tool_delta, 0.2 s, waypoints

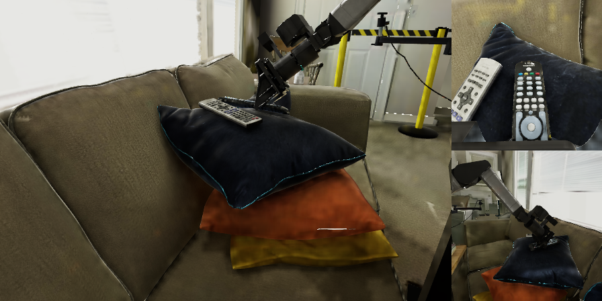R 98 211 797, -77 63 12, 35 26 90, 45. Camera 112, 0 40 92, 100 -1 0

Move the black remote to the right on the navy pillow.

R543491484501509497455
